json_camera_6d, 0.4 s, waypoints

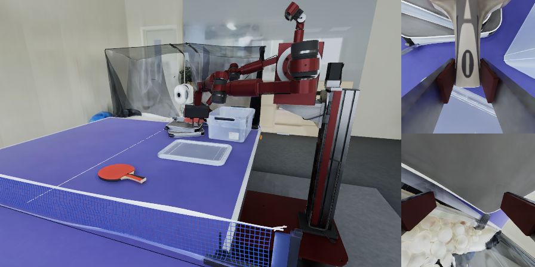R -36 -126 1903, -60 80 6, -68 -47 -56, 92. L -34 -59 1488, -9 79 60, 99 2 12, 30. Camera 482, 0 -96 -29
{"right": {"position": [-0.036, -0.126, 1.903], "rotation": [0.422, 0.374, -0.826, -0.681, -0.470, -0.561], "gripper": 0.092}, "left": {"position": [-0.034, -0.059, 1.488], "rotation": [-0.089, -0.610, 0.787, 0.992, 0.016, 0.125], "gripper": 0.030}}

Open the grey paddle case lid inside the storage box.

{"right": {"position": [-0.041, -0.115, 1.884], "rotation": [0.419, 0.378, -0.826, -0.680, -0.471, -0.561], "gripper": 0.092}, "left": {"position": [-0.034, -0.059, 1.488], "rotation": [-0.093, -0.616, 0.783, 0.991, 0.016, 0.130], "gripper": 0.000}}
